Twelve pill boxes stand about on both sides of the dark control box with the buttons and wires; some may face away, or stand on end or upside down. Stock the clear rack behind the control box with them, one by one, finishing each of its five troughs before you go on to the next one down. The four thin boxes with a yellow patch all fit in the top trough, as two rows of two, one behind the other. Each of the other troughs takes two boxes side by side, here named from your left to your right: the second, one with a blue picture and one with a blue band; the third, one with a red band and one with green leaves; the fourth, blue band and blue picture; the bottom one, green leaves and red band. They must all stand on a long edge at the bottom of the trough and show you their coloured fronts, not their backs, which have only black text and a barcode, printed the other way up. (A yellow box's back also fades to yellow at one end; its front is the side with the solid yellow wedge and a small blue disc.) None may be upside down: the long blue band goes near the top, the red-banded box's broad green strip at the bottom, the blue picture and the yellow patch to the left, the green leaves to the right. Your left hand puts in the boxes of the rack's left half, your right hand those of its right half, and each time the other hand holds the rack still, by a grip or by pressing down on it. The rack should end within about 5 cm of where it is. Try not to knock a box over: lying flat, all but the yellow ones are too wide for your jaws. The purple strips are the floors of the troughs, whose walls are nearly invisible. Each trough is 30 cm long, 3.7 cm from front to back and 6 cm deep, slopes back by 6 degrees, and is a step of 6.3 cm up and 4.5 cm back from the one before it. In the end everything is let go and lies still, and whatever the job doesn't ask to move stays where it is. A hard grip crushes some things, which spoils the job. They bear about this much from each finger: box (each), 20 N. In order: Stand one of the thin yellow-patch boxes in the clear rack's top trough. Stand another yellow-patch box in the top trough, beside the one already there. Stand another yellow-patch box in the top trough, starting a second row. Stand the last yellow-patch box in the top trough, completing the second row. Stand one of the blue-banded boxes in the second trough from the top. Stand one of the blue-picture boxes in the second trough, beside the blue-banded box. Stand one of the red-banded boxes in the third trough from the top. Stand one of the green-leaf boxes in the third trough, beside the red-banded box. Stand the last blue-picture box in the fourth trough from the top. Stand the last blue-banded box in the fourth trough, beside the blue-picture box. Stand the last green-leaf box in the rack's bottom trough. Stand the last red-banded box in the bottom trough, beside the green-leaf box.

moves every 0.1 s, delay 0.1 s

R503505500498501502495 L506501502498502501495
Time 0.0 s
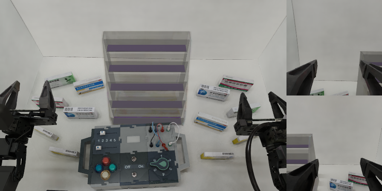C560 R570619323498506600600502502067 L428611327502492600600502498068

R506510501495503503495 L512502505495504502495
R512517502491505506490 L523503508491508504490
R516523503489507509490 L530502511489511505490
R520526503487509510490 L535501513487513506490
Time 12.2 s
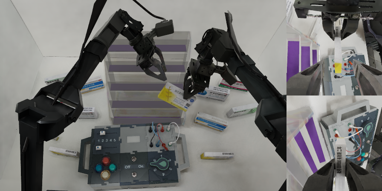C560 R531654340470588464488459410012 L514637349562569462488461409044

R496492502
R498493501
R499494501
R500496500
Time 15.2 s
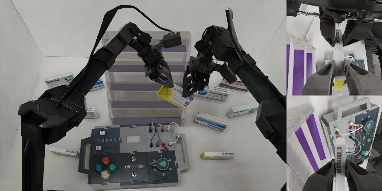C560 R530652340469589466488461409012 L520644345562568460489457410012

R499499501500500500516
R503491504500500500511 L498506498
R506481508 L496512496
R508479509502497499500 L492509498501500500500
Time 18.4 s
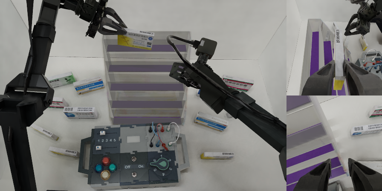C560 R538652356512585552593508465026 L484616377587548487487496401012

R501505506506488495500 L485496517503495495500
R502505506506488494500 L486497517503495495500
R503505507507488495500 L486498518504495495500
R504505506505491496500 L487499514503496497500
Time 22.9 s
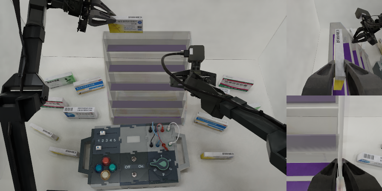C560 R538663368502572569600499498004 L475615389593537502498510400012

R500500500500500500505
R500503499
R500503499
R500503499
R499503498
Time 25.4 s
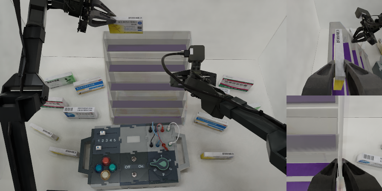C560 R538663368502572570600499498004 L475616389593537501498509400012

L495519505
L495520506499499500500
L495519506498499500500
L495513504
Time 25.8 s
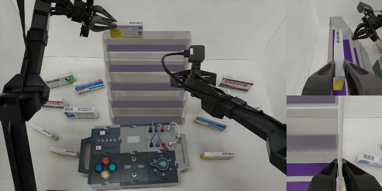C560 R538663368502572570600499498004 L475622390593537501498506400012

L495511504
L495510504
L495510504500499500500
L495509503
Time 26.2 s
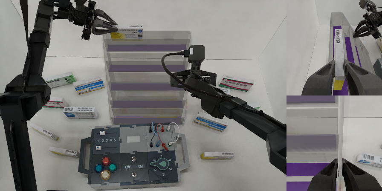C560 R538663368502572570600499498004 L475626391593537500498504400012

L495508503499500500500
L495507504
L495506504
L495500503
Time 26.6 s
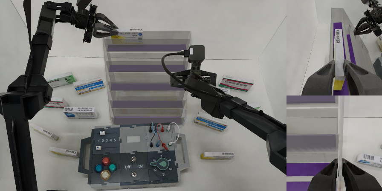C560 R538663368502572570600499498004 L475631392593537499498502400012

L495496502
L495495501
L495495501
L495495501
R501502499 L495495501
L496495501
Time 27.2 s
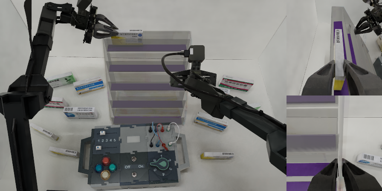C560 R538663368502572570600499498004 L475632392593537499498501400012

L497495501
L499496500
L501498499
hold
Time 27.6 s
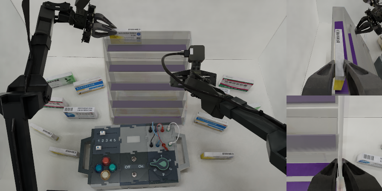C560 R538663368502572570600499498004 L474631392593537500499503400012

L501498500
L501498499
hold
hold
L501498499
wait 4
L500499500500500500514
L500499500500500500509
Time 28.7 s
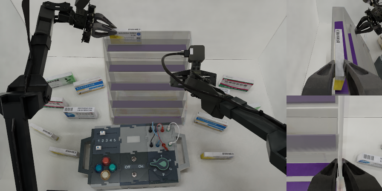C560 R538663368502572570600499498004 L474631392593537500499503400013

L500499499500500500505
hold
hold
hold
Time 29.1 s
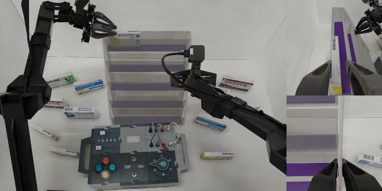C560 R538663368502572570600499498004 L474630392593537500499503400021

L493493499
L488483496
L481478494501499502522
L476475492502498504522
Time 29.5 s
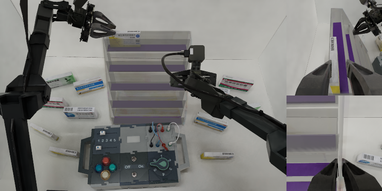C560 R538663368502572570600499498004 L472628391593537499498502400025

L474487485502499508513
L472501479502499511500
R500499499500500500514 L472515475501500512500
R500496499500500500514 L472521474500500511500
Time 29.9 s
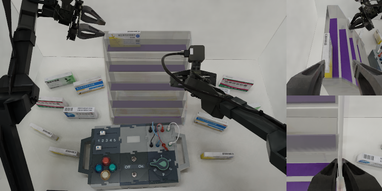C560 R538664368502572569600500498005 L464624385589545501498505400042

R500495500500500500511 L472524474499500511500
R500493501 L473526473499500510500
R500484495 L475527473499500510500
R500476488 L476529473499501510500
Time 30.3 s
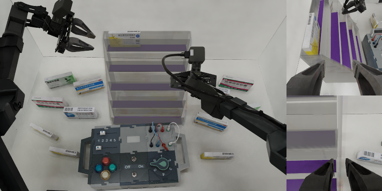C560 R538664367502574568600500497017 L455630376583556500496506400042

R497470483503497499526 L476530473499501509500
R495470480502495498526 L476531473499501509500
R488474483502488496515 L477530473499500509500
R484478487501483494500 L478531472498500509500
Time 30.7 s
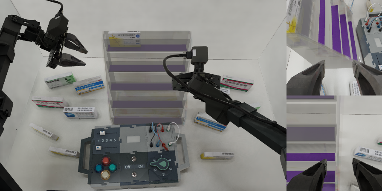C560 R539658362502573568600499499041 L449637367577563499493507400042

R478481490501480494500 L478531472498500509500
R473481490501478495500 L478532472498501509500
R468480490501478495500 L477532472498501509500
R465477492502478496500 L478532471498501509500
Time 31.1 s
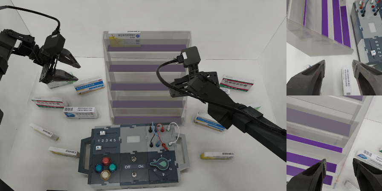C560 R532654356492575565596488526042 L441646357569572500492508401042

R464475492502478496500 L478533471498500508500
R464475492502478497500 L478533471498500508500
R464475492502479497500 L479533470498501508500
R464475492502479497500 L479533470497501509500
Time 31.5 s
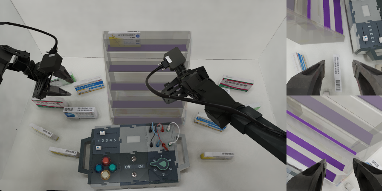C560 R521650352480577560584482552042 L434654347562579500490508401042

R464476491502478497500 L479534469497501509500
R465476491502478497500 L479534469498501508500
R465477491502478498500 L479533469498500508500
R465479491501478498500 L479534469497500508500
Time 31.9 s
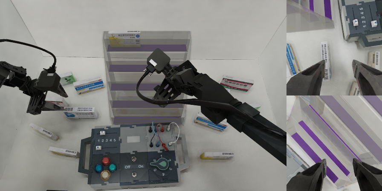C560 R511645348469579553565477572042 L428663338553585500487508401042

R465481491501478497500 L479534469497501509500
R465481491501478497500 L480535468497501508500
R466482491502477498500 L480534467497501508500
R468482490501477498500 L481534467497501508500
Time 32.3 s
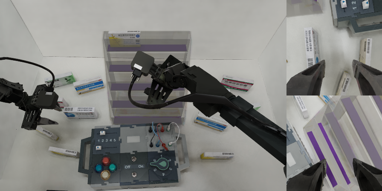C560 R502641344461581544545475586042 L422670329545589501486508401042

R469482490501477498500 L481535466497501509500
R470483491501478498500 L482535467497501509500
R478485494501486500500 L488527476496501505500
R482488496501488500500 L490524478496501504500
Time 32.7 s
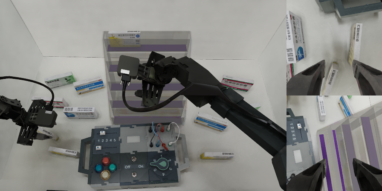C560 R492638340453583530516474595042 L415680319534594502484508402042

R484488497502487500500 L492525478496501505500
R484489496502487500500 L492525478497501505500
R486489497501490500500 L494521482497501503500
R489490498501492500500 L495520484496501503500
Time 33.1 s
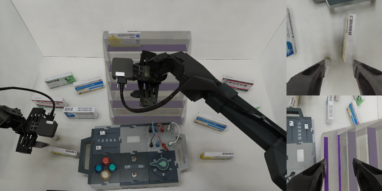C560 R488637339451584523501474597042 L412685315527596503483508402042

R491490499501493500500 L497519486496500503500
R491491500502493501500 L498518487496501502500
R492492500502494501500 L499517487496501501500
R493491500502495501500 L499517487496501501500
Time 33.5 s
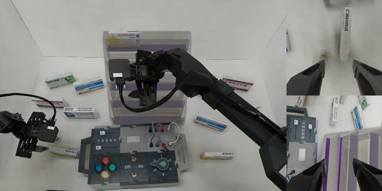C560 R486636338450585519493474596042 L410688313523597504482508402042

R493491500501495501500 L500517487496501502500
R493491501501495501500 L499518487496501502500
R494491501502496501500 L501515489496501500500
R496492502 L502512490495501499500
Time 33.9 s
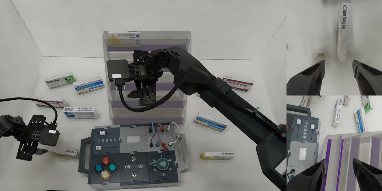C560 R485636337450585516487475596042 L409690311519598505481509402042

R496492502 L502511491495501499500
R496492502 L503511491495501498500
R496492502 L503511491495501498500
R497494501 L503511490495501498500
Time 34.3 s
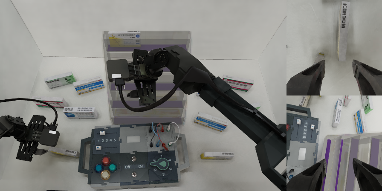C560 R485635337450585516486474596042 L409691311519598505481509402042

R498496500 L502508492496500499500
R498498500 L501505495
R498498500 L501503498
hold
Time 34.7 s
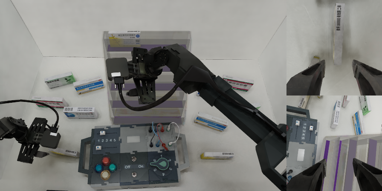C560 R484634338449584517486473595042 L409693309520598501481505402042

hold
hold
hold
L500506501500500500495
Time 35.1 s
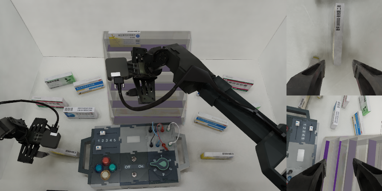C560 R484634338449584517486473595042 L409693309520598501481505402042

L500511501500499500495
L500517502500499500490
L502520502500500500493
L503520501500500500492
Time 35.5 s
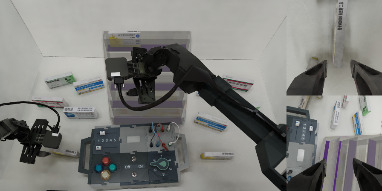C560 R484634338449584517486473595042 L409697310520598501483505402034

L504518501500501500495
L504513501
L503510501
L503505501
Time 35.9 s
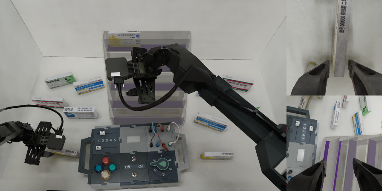C560 R484634338449584517486473595042 L410703310520598501483504402028

L502503500
L502501500501501499495
L502501499501501499495
L501500499500501500490
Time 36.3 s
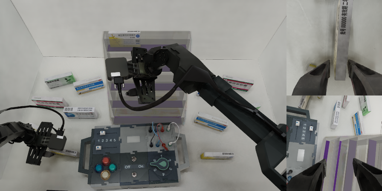C560 R484634338449584517486473595042 L410704310520598501483505402025

L500499500500501500490
L500500500500500500490
L500500500500500500492
L500500500500500500495
